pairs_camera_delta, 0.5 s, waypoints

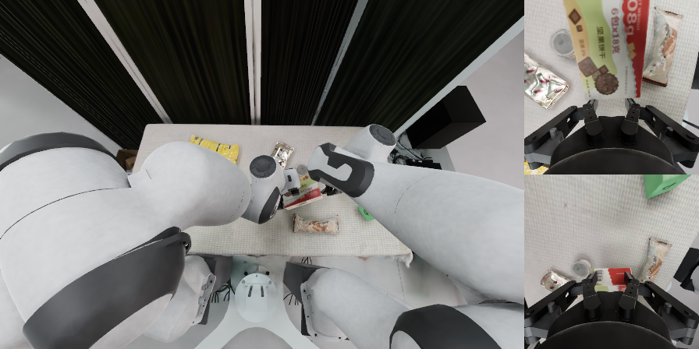R 229 34 768, -17 39 91, 17 92 -36, 55. L 68 89 813, 20 34 92, 19 91 -37, 55. Camera 849, 1 -37 -93

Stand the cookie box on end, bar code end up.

R: position x=+55 y=+3 z=-23 rotation rx=-0.2 ry=+1.7 rz=+1.1 grip=+1 | L: position x=+88 y=-4 z=+6 rotation rx=+1.0 ry=+2.0 rz=+1.9
